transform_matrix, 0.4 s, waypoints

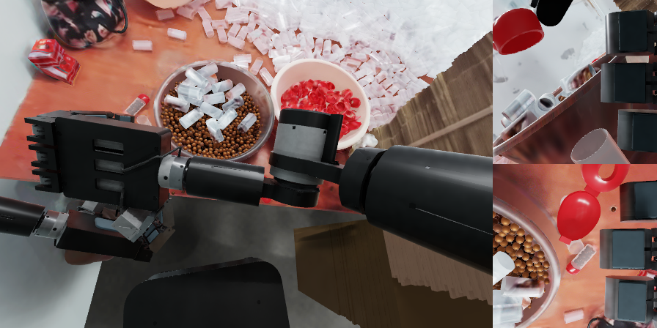R 531 90 181, 48 -20 -85, -73 -63 -27, 21, tips -112 -67 130, -103 -104 125, -70 -110 124, -48 -130 118. L 523 90 79, 89 -45 8, -46 -89 4, 22, tips -110 68 129, -102 104 125, -71 113 124, -48 131 116. Camera 381 -46 585, 30 -17 -94, -14 -98 13
right matrix: 0.482 -0.731 0.483 0.531 -0.755 -0.626 -0.196 0.090 0.445 -0.270 -0.854 0.181; gripper: 0.021; thumb: -0.112 -0.067 0.130; index: -0.103 -0.104 0.125; middle: -0.070 -0.110 0.124; ring: -0.048 -0.130 0.118
left matrix: -0.058 -0.458 0.887 0.523 0.071 -0.888 -0.454 0.090 0.996 0.036 0.084 0.079; gripper: 0.022; thumb: -0.110 0.068 0.129; index: -0.102 0.104 0.125; middle: -0.071 0.113 0.124; ring: -0.048 0.131 0.116

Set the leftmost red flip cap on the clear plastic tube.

right matrix: 0.308 -0.930 0.200 0.531 -0.878 -0.359 -0.317 0.109 0.367 -0.078 -0.927 0.139; gripper: 0.020; thumb: -0.111 -0.066 0.130; index: -0.103 -0.104 0.126; middle: -0.070 -0.111 0.124
left matrix: -0.059 -0.458 0.887 0.524 0.070 -0.888 -0.454 0.090 0.996 0.036 0.084 0.079; thumb: -0.110 0.067 0.130; index: -0.102 0.104 0.126; ring: -0.049 0.131 0.116
